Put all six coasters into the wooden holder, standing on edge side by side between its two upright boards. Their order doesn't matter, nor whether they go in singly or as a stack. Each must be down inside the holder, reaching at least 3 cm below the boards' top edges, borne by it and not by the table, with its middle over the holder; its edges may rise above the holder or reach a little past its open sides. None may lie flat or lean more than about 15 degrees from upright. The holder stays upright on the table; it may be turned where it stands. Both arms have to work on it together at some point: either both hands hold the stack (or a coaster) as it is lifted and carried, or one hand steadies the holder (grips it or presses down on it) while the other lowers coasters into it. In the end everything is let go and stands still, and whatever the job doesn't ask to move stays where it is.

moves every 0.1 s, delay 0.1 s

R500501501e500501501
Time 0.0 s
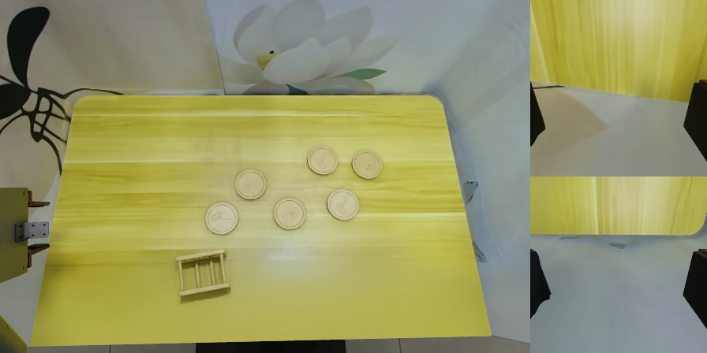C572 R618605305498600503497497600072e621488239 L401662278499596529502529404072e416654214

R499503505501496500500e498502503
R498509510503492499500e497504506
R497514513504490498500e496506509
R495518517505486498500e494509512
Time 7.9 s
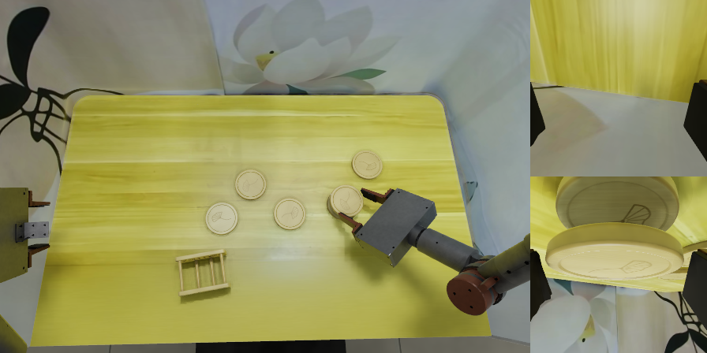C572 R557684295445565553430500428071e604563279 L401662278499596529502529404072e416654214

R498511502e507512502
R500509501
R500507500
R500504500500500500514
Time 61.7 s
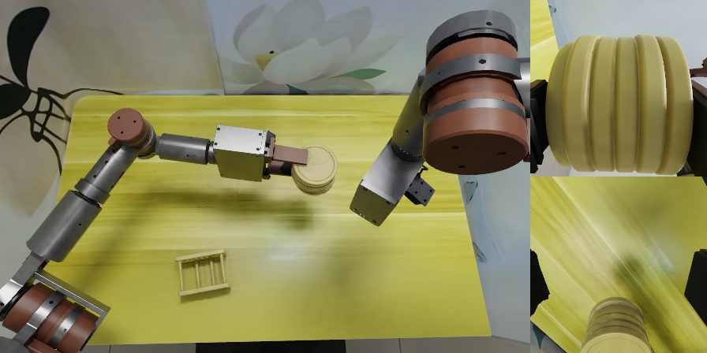C572 R550624284512599489440499420073e608521267 L525642303599500488500400501057e415636244

hold
L501498495502502501500e499500500
L503496479507508504500e499497503
L504494460513516508500e499494507
L501498445517522512500e499490511
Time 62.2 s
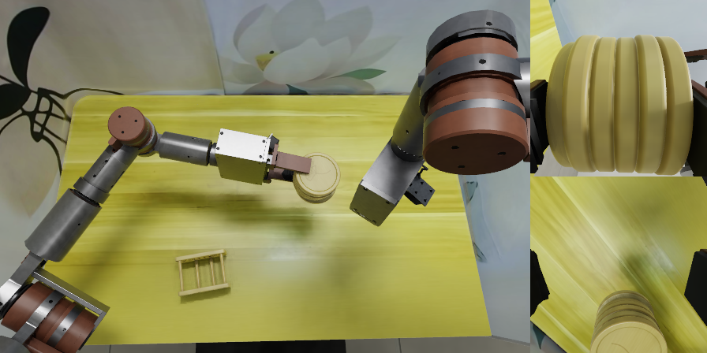C572 R550624284512599489440499420073e608521267 L526640293597509476506401490057e414635246

L492505436521527517500e498487513
L480514434525530521500e499485515
L468522440528531524500e499483515
L455528452529529527500e499482516
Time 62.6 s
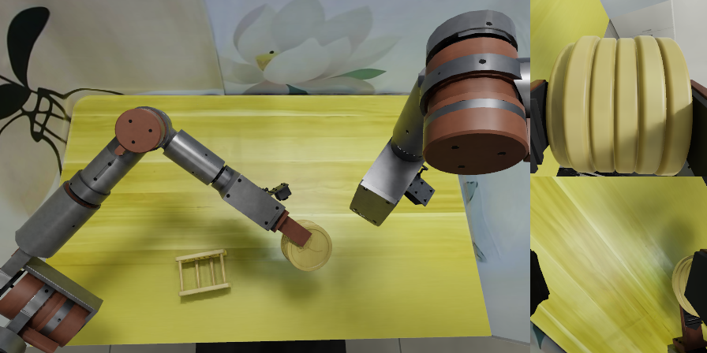C572 R550624284512599489440499420073e608521267 L520644268574544449521413455057e414630251

L446528468529526529500e499482515
L441523483529523528500e501482514
L442516495527520526500e500484512
L448508505525516523500e500485511
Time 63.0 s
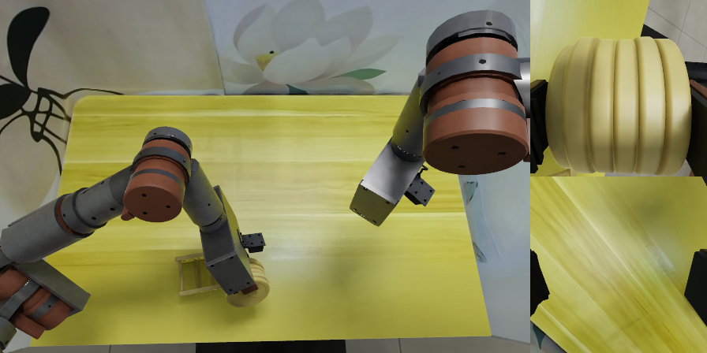C572 R550624284512599489440499420073e608521267 L493656255519590462524458412057e414622257

L456502509521512518500e500488508
L469499509516508513500e499492506
L483499505509505507500e500495504
L495499502503502502500e499498501
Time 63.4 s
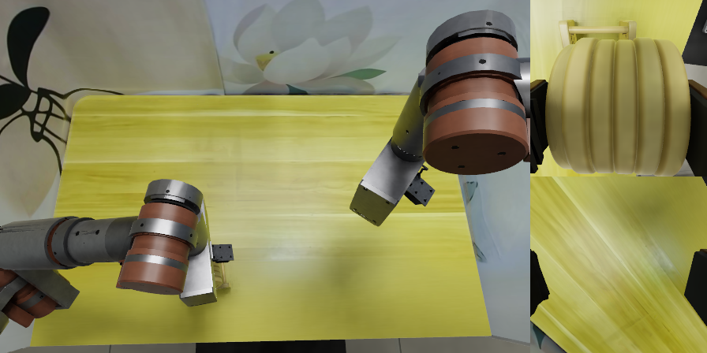C572 R550624284512599489440499420073e608521267 L479656257496598482518483403057e414618260

hold
hold
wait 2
L500503500
L499505500
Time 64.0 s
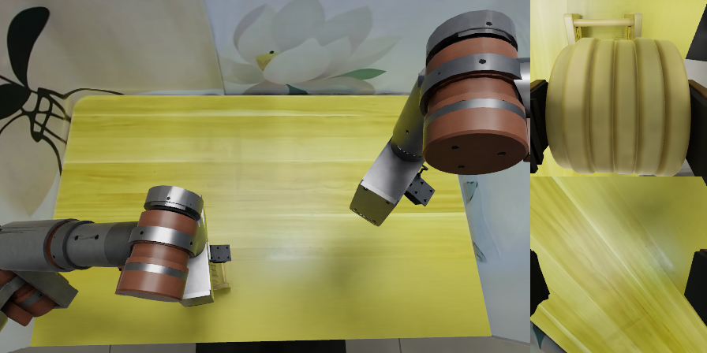C572 R550624284512599489440499420073e608521267 L478656258494599484517486403057e413617260

L499505500
L500504500
L500504500
L500504500
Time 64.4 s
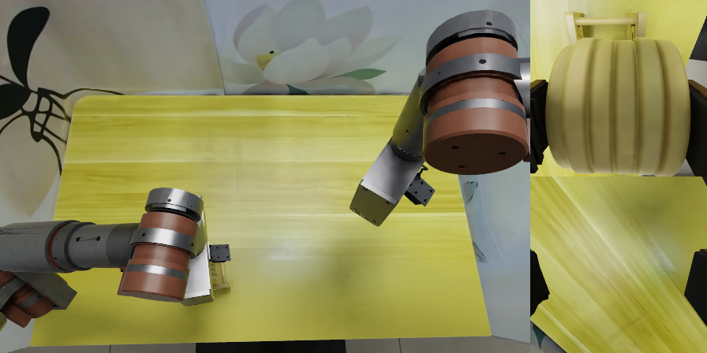C572 R550624284512599489440499420073e608521267 L478658258494599485517486402057e413618260

L500503500
L500502500e497496503
L500502500e497496503
L499502500
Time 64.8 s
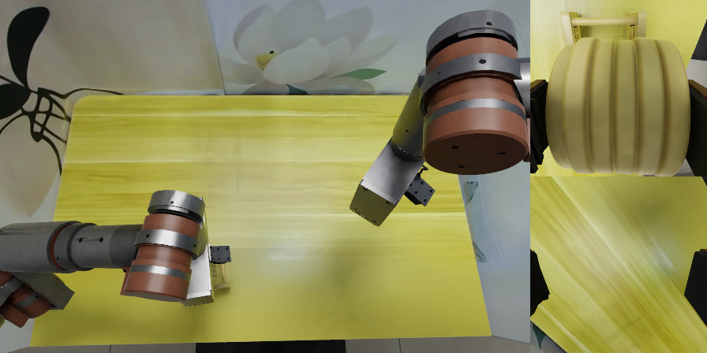C572 R550624284512599489440499420073e608521267 L478659258494599484517486402057e412618260

L500503500
L500503500
L500502500
L500502500
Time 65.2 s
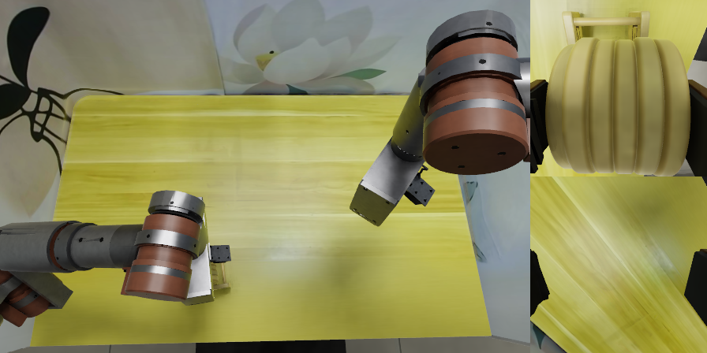C572 R550624284512599489440499420073e608521267 L478660258494599485517486402057e412618260

L500503500
L500503500
L500502500
L499502500
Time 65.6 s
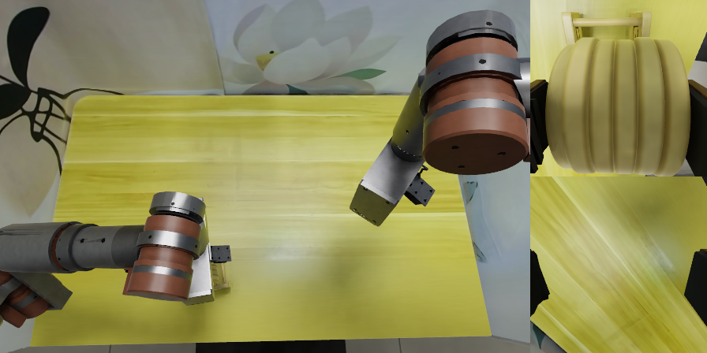C572 R550624284512599489440499420073e608521267 L478661258494599485517486402057e412618260

L499502500
hold
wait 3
L501504499
L501508498
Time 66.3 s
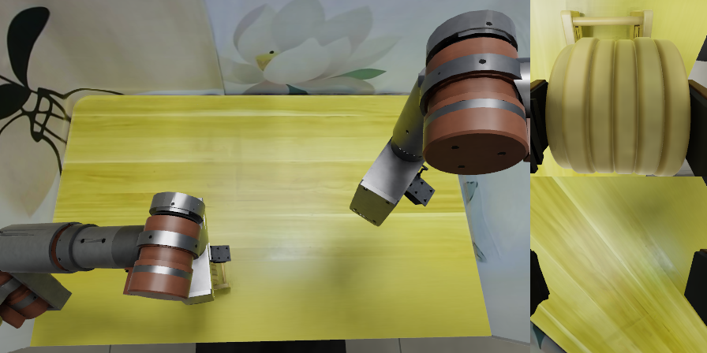C572 R550624284512599489440499420073e608521267 L477662258494599485517486402057e411619260

L501508498
L500508499
L500508500
L499506502
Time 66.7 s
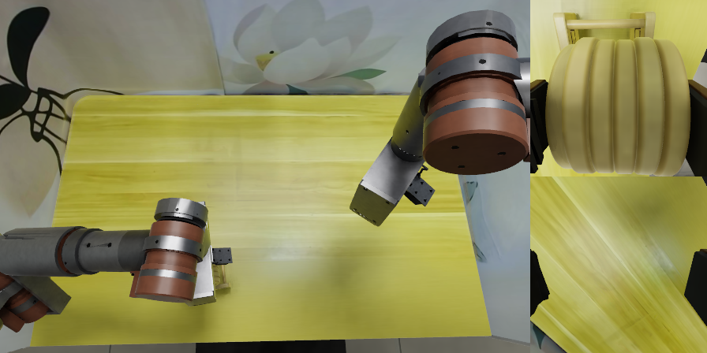C572 R550624284512599489440499420073e608521267 L478666258494599485517486402057e411620259

L499503504
L499502505
L499502505
L500504501504500501500
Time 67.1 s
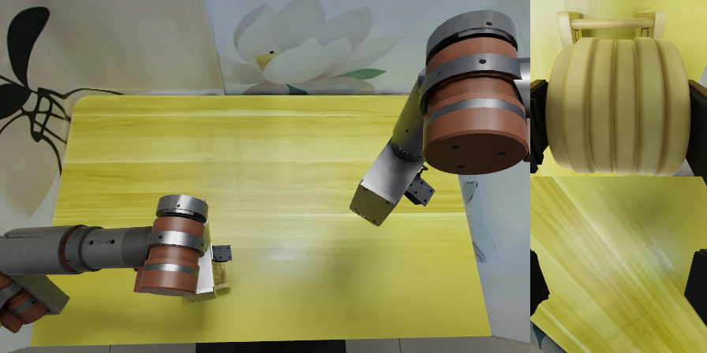C572 R550624284512599489440499420073e608521267 L477667259494599485517486402057e410620258

L501507497507500501500
L501505497505500501500
L500505496504500501500
L500507496505500500500
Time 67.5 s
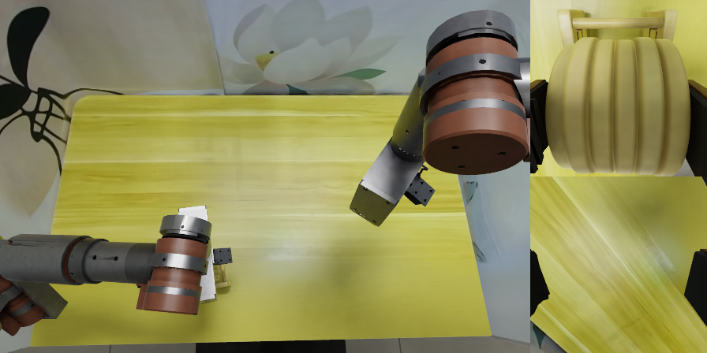C572 R550624284512599489440499420073e608521267 L477669259492599492517494402057e410621257

L500508495505500501500
L500506496503500501500
L501505498
L500506499
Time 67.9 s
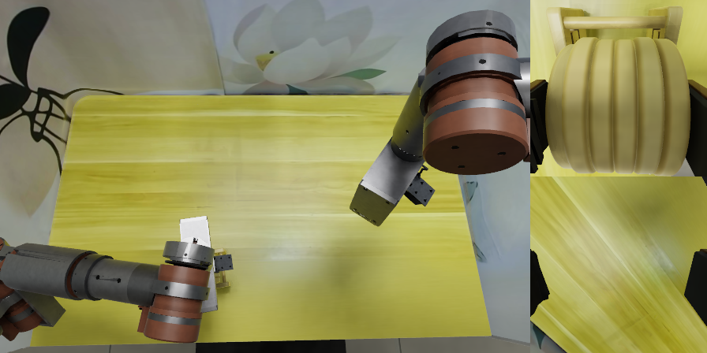C572 R550624284512599489440499420073e608521267 L477672258491600498517500401057e411623256

L500506500
L500506500
L500505500
L500505499
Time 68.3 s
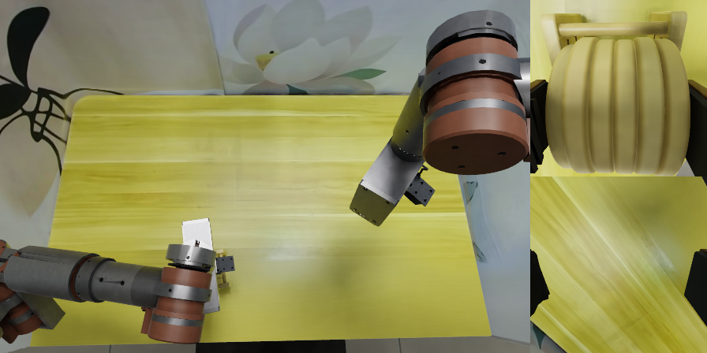C572 R550624284512599489440499420073e608521267 L478674257492600498517500401057e411624255

L500504499
L500503500
L500503500
L500504500
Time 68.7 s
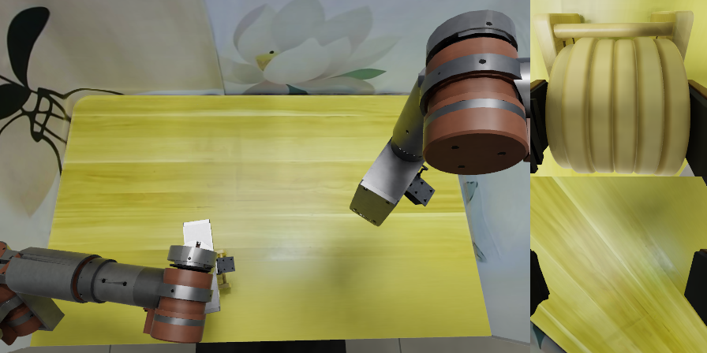C572 R550624284512599489440499420073e608521267 L478676257492600498517500401057e410624255

L499503500
L499503500
L500503500
L500502499
